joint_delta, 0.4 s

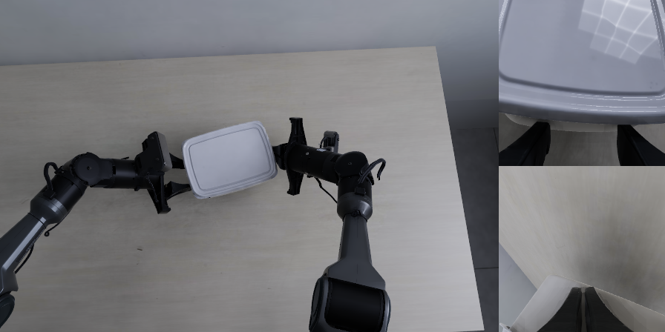R joints -13 125 -85 59 56 32, 486 -255 87, 38 63 -68, -88 2 -48, 4. L joints -27 131 -100 -55 48 75, 425 -60 98, 10 -72 -69, -94 -29 17, 50. Camera 247 -202 950, 23 0 -97, 0 -100 0

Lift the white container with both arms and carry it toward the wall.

R592471544536477523499 L541444584460515585501
